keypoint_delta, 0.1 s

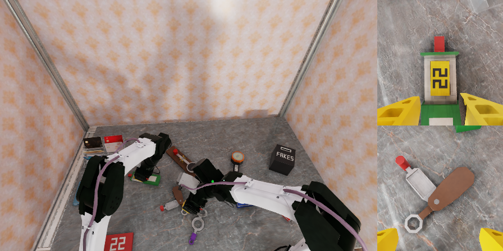R -5 720 308, -55 82 17, 34 3 94, 73. L -220 748 427, -48 88 6, 18 3 98, 34. Camera 800, -1 72 69, 100 1 0

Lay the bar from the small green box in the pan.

R500500500498499496501499505 L497504499499499500500500509
